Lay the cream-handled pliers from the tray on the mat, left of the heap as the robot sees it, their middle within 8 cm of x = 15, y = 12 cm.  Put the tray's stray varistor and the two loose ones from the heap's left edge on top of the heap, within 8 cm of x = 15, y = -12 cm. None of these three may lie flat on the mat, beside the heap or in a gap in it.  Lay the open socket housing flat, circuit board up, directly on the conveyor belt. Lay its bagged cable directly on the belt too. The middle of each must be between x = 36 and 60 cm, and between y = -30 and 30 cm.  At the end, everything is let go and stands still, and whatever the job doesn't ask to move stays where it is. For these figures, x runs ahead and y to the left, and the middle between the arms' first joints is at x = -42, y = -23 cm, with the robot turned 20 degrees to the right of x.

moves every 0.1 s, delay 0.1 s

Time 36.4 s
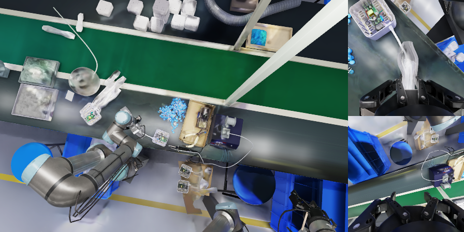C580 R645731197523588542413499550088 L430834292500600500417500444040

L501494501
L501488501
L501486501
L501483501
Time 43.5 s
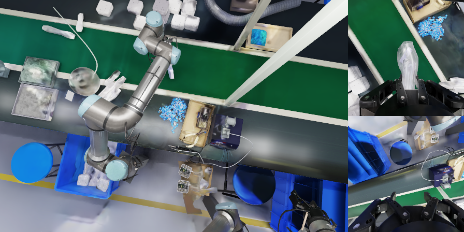C580 R645731197523588542413499550088 L477780398500600500433500426040

hold
hold
hold
L497505500
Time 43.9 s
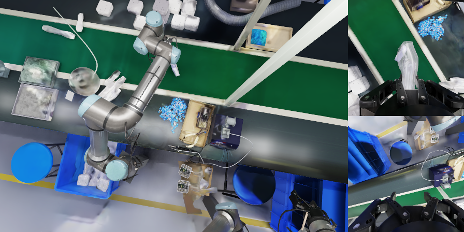C580 R645731197523588542413499550088 L477780398500600500433500426040

L494510502
L492515503
L491516504
L489517505
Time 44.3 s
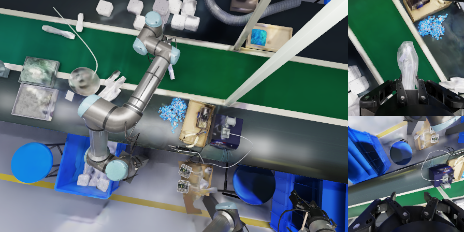C580 R645731197523588542413499550088 L476781399500600500433500426040

L486516506
L484516507
L482515508
L482515508
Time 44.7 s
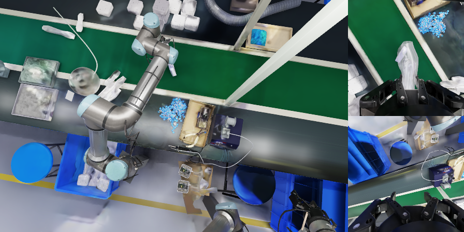C580 R645731197523588542413499550088 L473785400500600500433500426040

L481515509
L481515509
L486512506
L486512506
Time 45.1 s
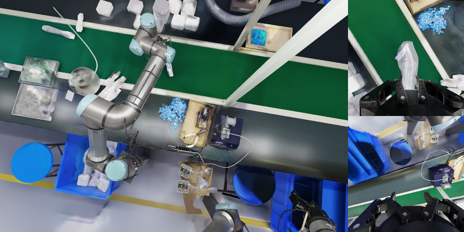C580 R645731197523588542413499550088 L468788402500600500433500426040

L485512506
L484513507
L482514508
L482515508
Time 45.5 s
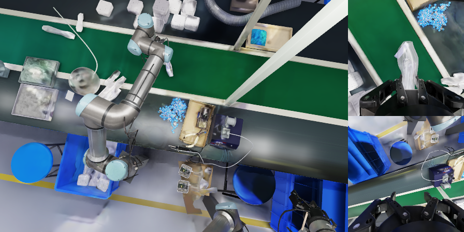C580 R645731197523588542413499550088 L465790404500600500433500426040

L481515509
L481515509
L482515508
L483516508
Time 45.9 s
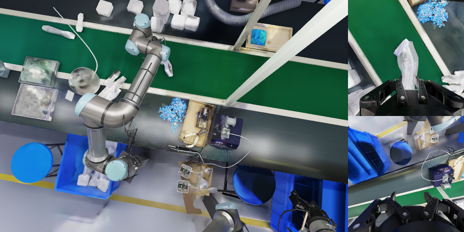C580 R645731197523588542413499550088 L460794406500600500433500426040

L484517507
L484518507
L484519507
L484519507
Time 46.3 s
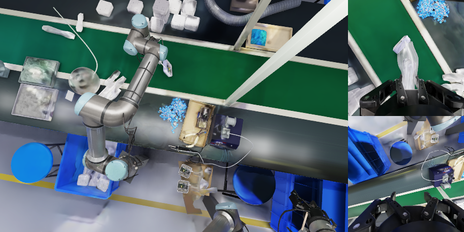C580 R645731197523588542413499550088 L456797408500600500433500426040

L484519507
L484519507
L485519506
L486519506
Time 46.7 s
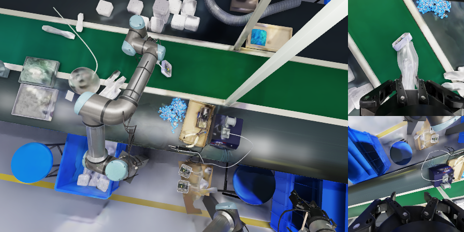C580 R645731197523588542413499550088 L452801410500600500433500426040

L487520505
L487521505
L488522505
L488523505
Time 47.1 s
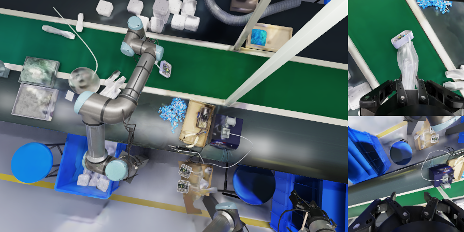C580 R645731197523588542413499550088 L449806411500600500433500426040

L488523505
L488523505
L488522505
L490522504
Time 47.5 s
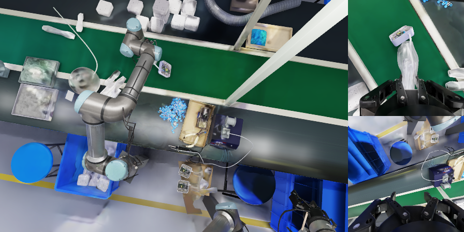C580 R645731197523588542413499550088 L446811413500600500433500426040

L491523504
L492524503
L493525503
L494525502
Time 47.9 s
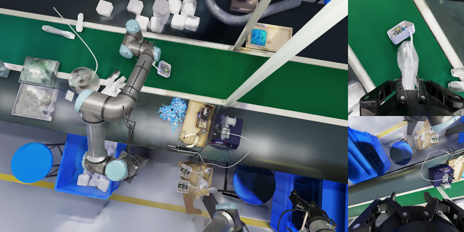C580 R645731197523588542413499550088 L444816414500600500433500426040

L494525502
L494525502
L494524502
L495522501
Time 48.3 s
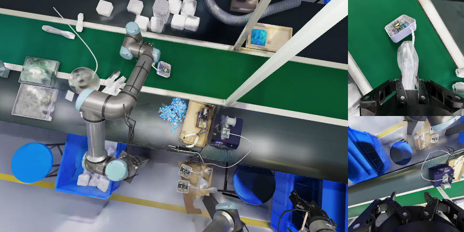C580 R645731197523588542413499550088 L442821415500600500433500426040

L496521501
L497519500
L498517500
L499516500
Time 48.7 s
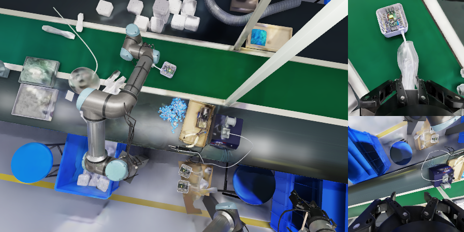C580 R645731197523588542413499550088 L441826415500600500433500426040

L499514500
L499513500
L499512500
L499511500
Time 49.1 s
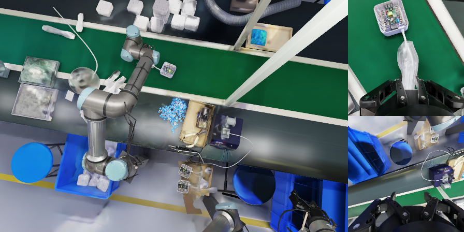C580 R645731197523588542413499550088 L441829415500600500433500426040

L499510500
L499509499
L499508499
L500507499
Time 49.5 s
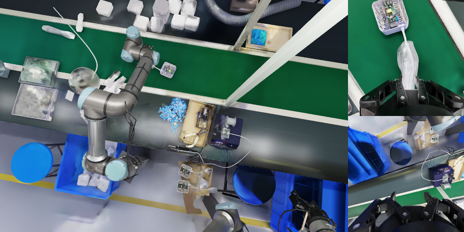C580 R645731197523588542413499550088 L441831415500600500433500426040

L500507499
L500507499
L500507499
L500506499
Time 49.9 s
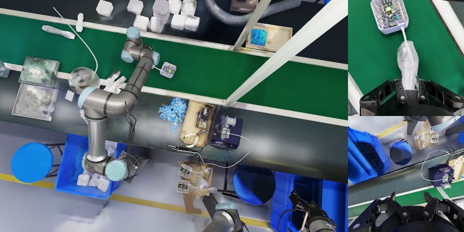C580 R645731197523588542413499550088 L441833415500600500433500426040

L500506499
L500506499
L500506499
L500506499
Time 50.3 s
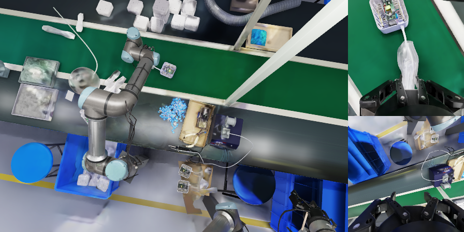C580 R645731197523588542413499550088 L441834415500600500433500426040

L500506499
L500506499
L500506499
L500505499
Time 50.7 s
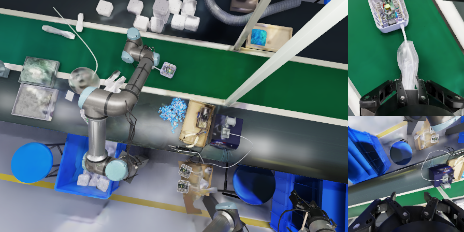C580 R645731197523588542413499550088 L441835415500600500433500426040

L500504499
L500503499
L500503499
L500502500
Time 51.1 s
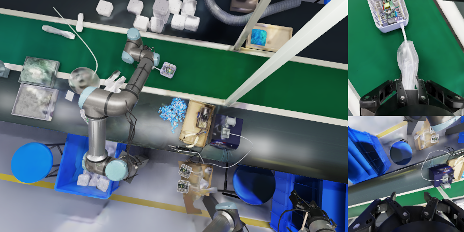C580 R645731197523588542413499550088 L441835415500600500433500426040

hold
hold
hold
hold
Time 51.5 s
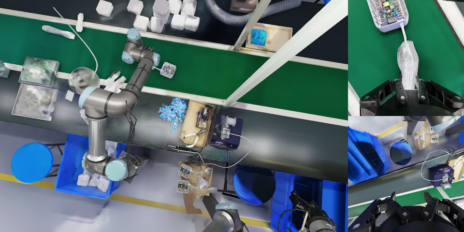C580 R645731197523588542413499550088 L441836415500600500433500426040

hold
hold
L500499500500500500522
L500499500500500500522
L500499500500500500522
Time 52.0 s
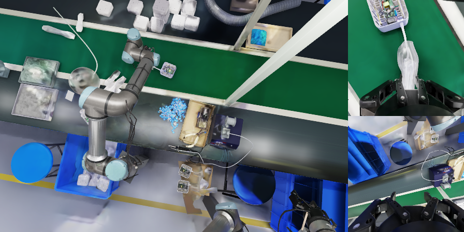C580 R645731197523588542413499550088 L441836415500600500433500426040

L500499500500500500522
L500500500500500500522
L500500500500500500507
hold
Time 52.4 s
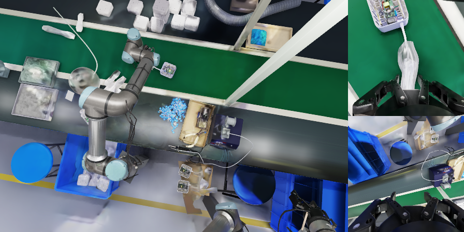C580 R645731197523588542413499550088 L441836415500600500433500426062

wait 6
L500494500
L500488500
L500484500
L500479500
L500477500
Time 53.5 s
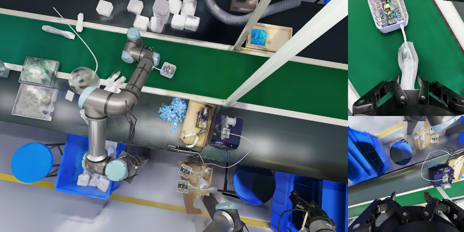C580 R645731197523588542413499550088 L441834415500600500433500426062

L500475500
L500474500
L500478500
L500478501
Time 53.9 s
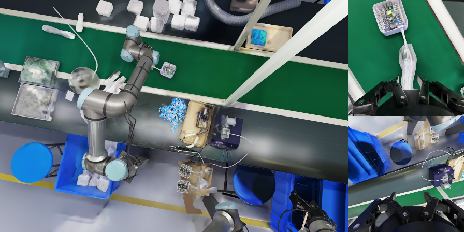C580 R645731197523588542413499550088 L441829415500600500433500426062

L500478501
L500482501
L500486500
L500491500
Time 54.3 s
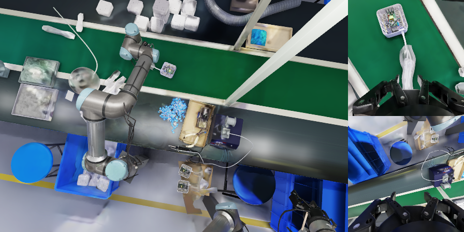C580 R645731197523588542413499550088 L441824415500600500433500426062

L500495500
L500497500
L500498500
hold
